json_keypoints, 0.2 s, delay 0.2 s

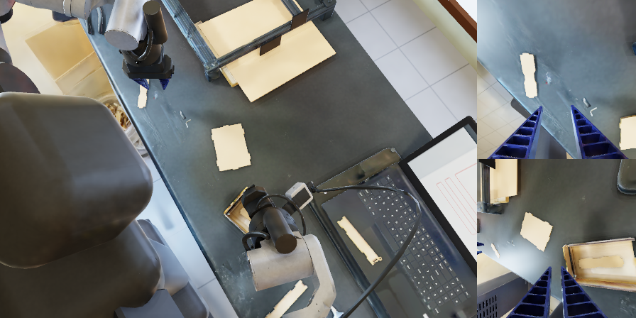R 301 -84 127, 28 54 -80, 4 -84 -55, 16. L 272 318 79, 0 0 -100, 81 -58 0, 40. Camera 159 -212 1043, 17 24 -96, 81 -59 0
{"right": {"points": [268.1, -148.2, 222.9, 300.5, -69.1, 136.9, 301.9, -98.8, 117.4]}, "left": {"points": [272.1, 318.2, 199.3, 296.7, 300.2, 79.4, 247.6, 335.5, 79.2]}}

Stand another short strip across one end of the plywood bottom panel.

{"right": {"points": [281.1, -168.9, 224.9, 319.3, -81.4, 150.0, 319.9, -108.9, 126.9]}, "left": {"points": [246.2, 356.4, 195.4, 270.2, 338.2, 75.5, 222.8, 375.1, 75.4]}}
